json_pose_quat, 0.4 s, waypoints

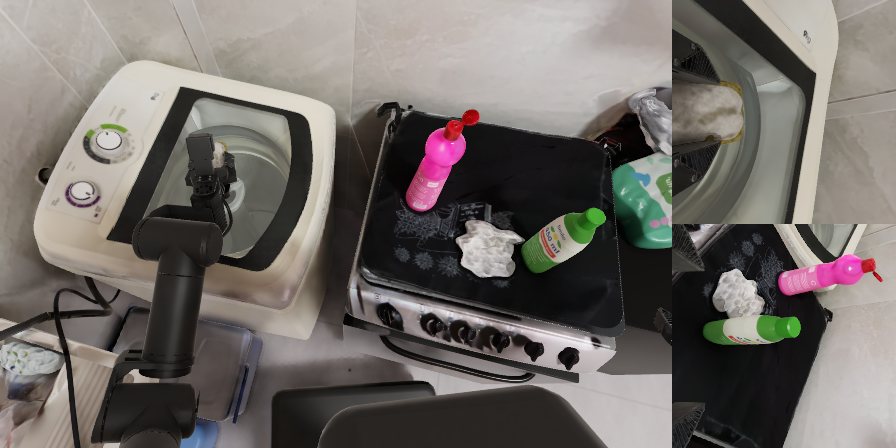R 262 -436 228, 74 31 -60, 38 -92 -1, 108. L 646 350 16, 84 22 -49, 17 -97 -14, 55. Camera 151 60 735, 40 -1 -92, -2 -100 0
{"right": {"position": [0.262, -0.436, 0.228], "rotation": [0.091, -0.877, -0.173, -0.438], "gripper": 0.108}, "left": {"position": [0.646, 0.350, 0.016], "rotation": [0.105, -0.864, -0.040, -0.491], "gripper": 0.055}}

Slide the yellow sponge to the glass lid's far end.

{"left": {"position": [0.679, 0.339, 0.019], "rotation": [0.098, -0.863, -0.031, -0.494], "gripper": 0.044}}
